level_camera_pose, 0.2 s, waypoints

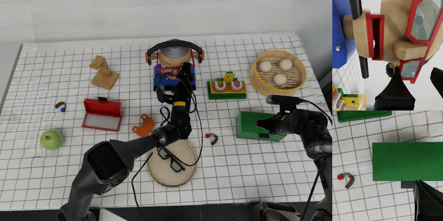R 341 718 282, 3 95 31, 99 0 -11, 0. L 52 636 464, 15 -2 99, -1 -100 -1, 49. Camera 857, -3 90 44, 100 3 0
R585680321503595531599500489000 L513659366515498599499400499049

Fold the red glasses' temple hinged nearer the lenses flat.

R585680320503595531599500489000 L513661367515501599500400501050
